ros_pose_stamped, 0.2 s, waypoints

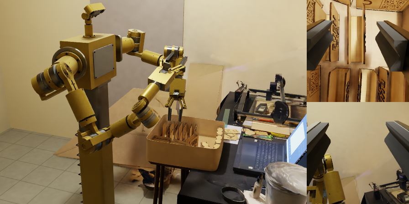R 505 -148 548, 17 92 35, 97 -10 -21, 54. L 445 11 162, 4 -41 -91, -100 -10 0, 46. Camera 936 -1677 903, -32 88 -34, 94 34 0
right_pose: {position: {x: 0.5052, y: -0.1485, z: 0.5483}, orientation: {x: -0.475, y: -0.312, z: -0.570, w: 0.594}}
right_gripper: {position: 0.0543}
left_pose: {position: {x: 0.4452, y: 0.0108, z: 0.1618}, orientation: {x: 0.725, y: -0.656, z: 0.156, w: 0.141}}
left_gripper: {position: 0.0459}

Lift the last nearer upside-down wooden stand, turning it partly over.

right_pose: {position: {x: 0.5048, y: -0.1466, z: 0.5466}, orientation: {x: -0.476, y: -0.313, z: -0.569, w: 0.594}}
right_gripper: {position: 0.0560}
left_pose: {position: {x: 0.4657, y: -0.0080, z: 0.1600}, orientation: {x: 0.725, y: -0.657, z: 0.152, w: 0.141}}
left_gripper: {position: 0.0472}
